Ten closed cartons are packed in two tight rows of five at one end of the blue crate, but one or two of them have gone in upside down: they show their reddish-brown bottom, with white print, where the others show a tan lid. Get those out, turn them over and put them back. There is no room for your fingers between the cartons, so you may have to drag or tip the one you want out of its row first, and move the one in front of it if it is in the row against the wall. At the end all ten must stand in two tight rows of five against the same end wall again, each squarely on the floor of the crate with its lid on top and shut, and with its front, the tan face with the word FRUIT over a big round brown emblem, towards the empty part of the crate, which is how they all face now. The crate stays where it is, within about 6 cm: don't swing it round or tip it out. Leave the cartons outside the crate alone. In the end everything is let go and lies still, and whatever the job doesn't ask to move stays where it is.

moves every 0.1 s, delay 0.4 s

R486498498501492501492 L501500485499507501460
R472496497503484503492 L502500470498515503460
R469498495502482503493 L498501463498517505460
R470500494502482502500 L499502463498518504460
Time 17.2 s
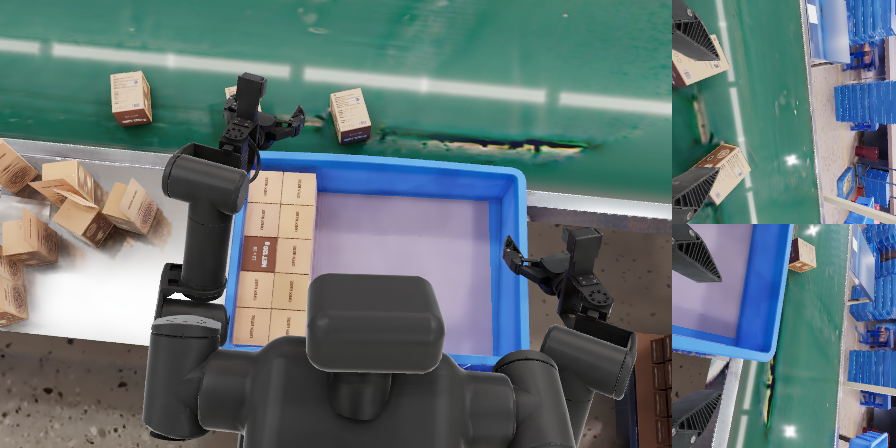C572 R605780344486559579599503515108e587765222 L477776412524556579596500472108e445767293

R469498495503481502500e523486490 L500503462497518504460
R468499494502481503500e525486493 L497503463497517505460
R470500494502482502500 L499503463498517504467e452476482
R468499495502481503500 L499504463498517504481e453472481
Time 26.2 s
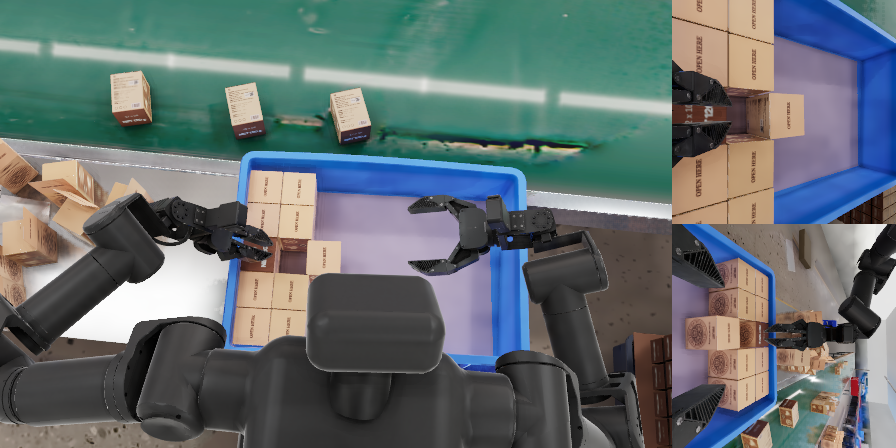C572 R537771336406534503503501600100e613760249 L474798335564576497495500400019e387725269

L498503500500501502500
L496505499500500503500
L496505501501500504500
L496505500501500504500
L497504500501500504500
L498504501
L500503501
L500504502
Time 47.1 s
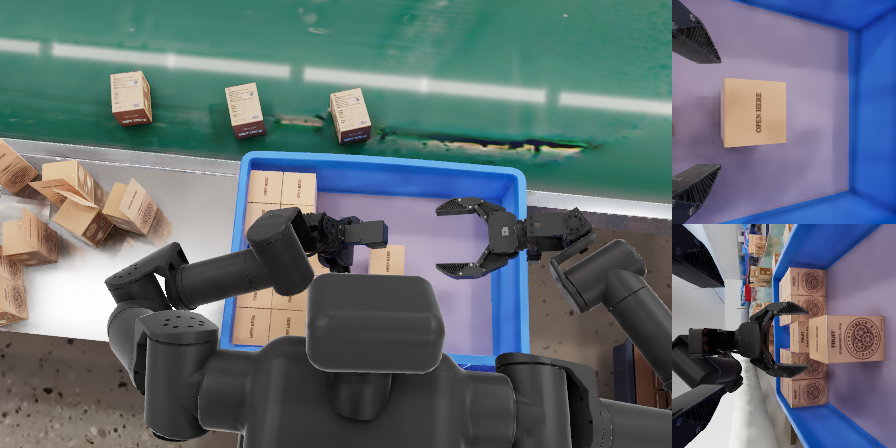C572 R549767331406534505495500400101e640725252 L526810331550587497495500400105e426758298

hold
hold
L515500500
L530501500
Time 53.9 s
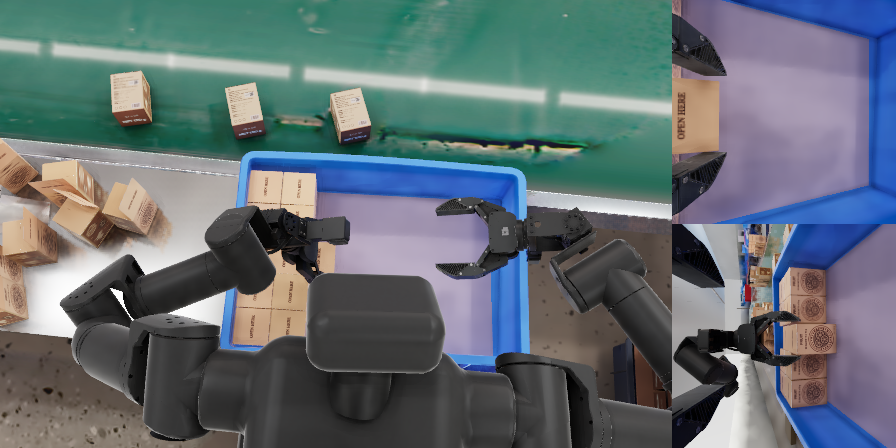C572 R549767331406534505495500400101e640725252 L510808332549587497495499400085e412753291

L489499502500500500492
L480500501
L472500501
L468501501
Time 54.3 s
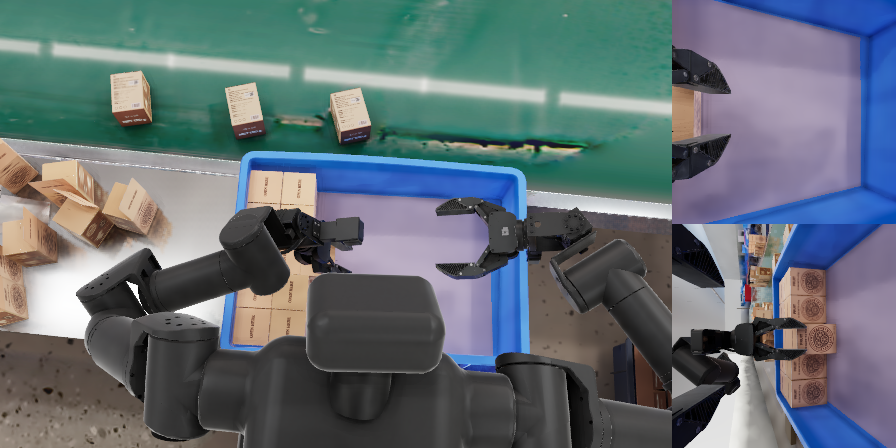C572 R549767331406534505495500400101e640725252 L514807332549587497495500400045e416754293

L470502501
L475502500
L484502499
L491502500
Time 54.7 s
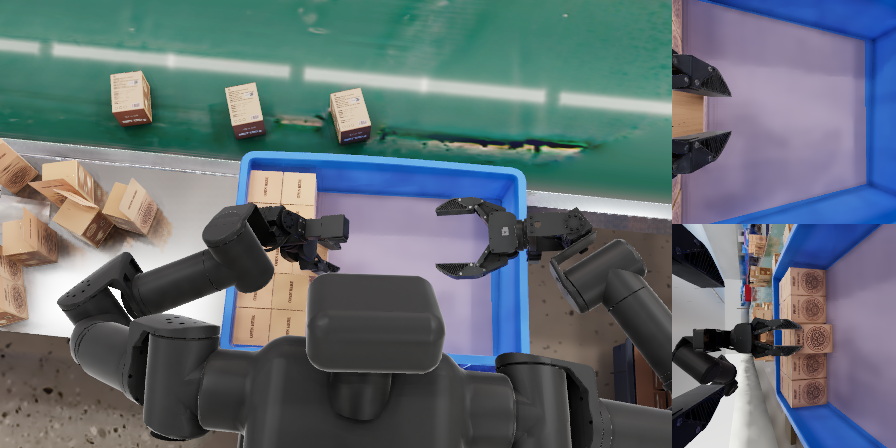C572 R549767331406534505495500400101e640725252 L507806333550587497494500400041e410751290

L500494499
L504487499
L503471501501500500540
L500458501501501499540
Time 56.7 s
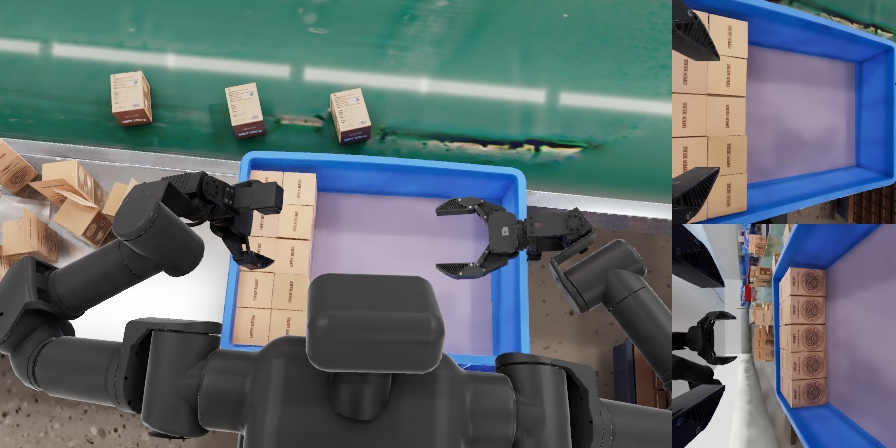C572 R549767331406534505495500400101e640725252 L481773335549587498495501400108e392732283

hold
hold
hold
hold
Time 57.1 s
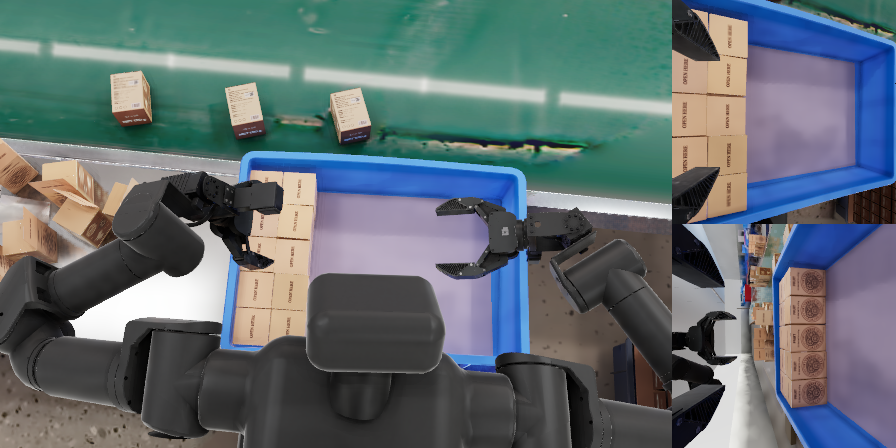C572 R549767331406534505495500400101e640725252 L481773335549587498495500400108e392732283

hold
hold
hold
hold
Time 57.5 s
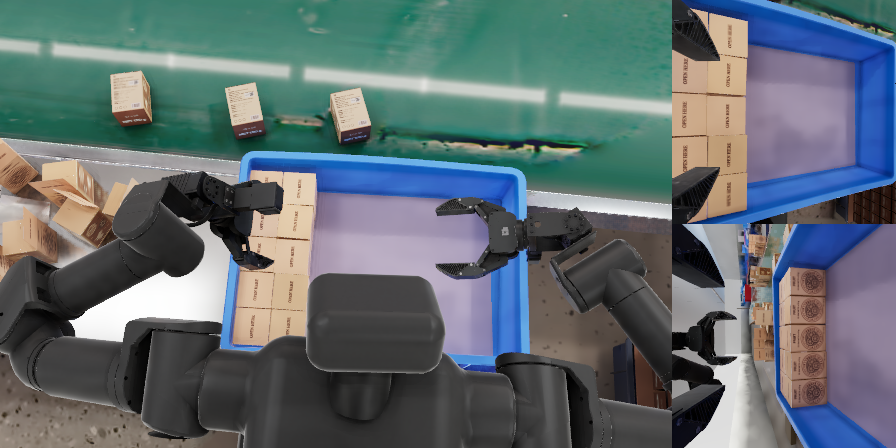C572 R549767331406534505495500400101e640725252 L481773335549587498495500400108e392732283

done
